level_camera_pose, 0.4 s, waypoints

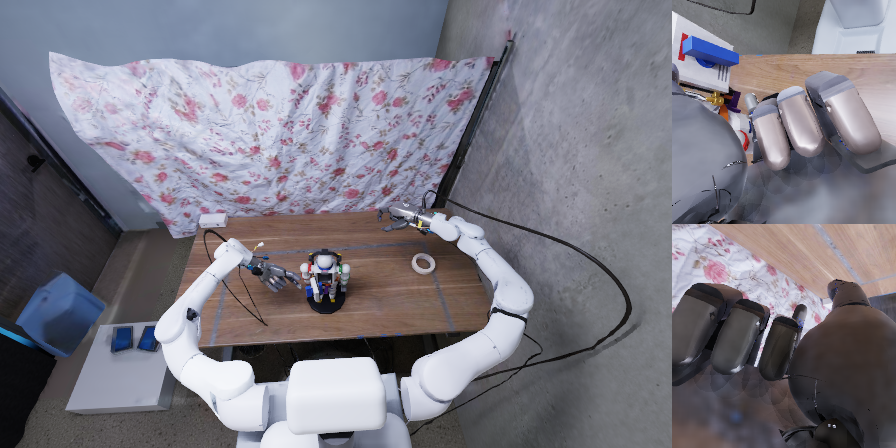R 197 920 783, -53 85 8, 23 23 -95, 30, tips -46 -135 236, -45 -175 240, -20 -140 138, -1 -142 133, 16 -149 128. L -147 1043 569, 75 6 -66, -3 100 5, 69, tips -94 124 213, -95 207 218, -43 152 124, -25 150 119, -8 162 111. Camera 1284, 1 76 65, 100 -1 0
R549730446447585508523523405030t500500500i500500500m500500500r500500500l500500500 L463761392575506434497600505069t500500500i500500500m500500500r500500500l500500500

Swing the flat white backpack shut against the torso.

R549730446447585508523523405033i500501500 L466762390574501433499600501071
